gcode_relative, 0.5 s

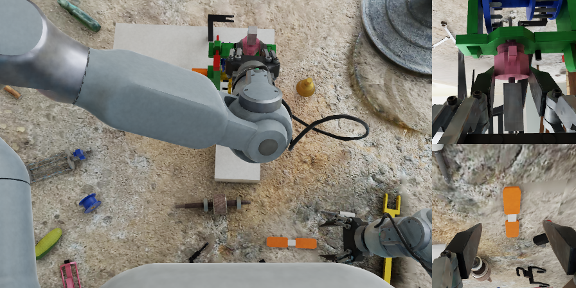R 177 -233 67, 3 48 -87, -100 5 -1, 63. L 524 -56 364, 76 -4 -64, 5 100 0, 32. Camera 104 12 1201, 26 0 -97, -1 -100 0

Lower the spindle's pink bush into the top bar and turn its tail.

T1 G91 G1 X0.0 Y0.0 Z0.0 A0.0 B0.0 C0.0 S63.9
T2 G91 G1 X0.2 Y-0.2 Z-9.7 A0.1 B-0.1 C0.0 S0.0
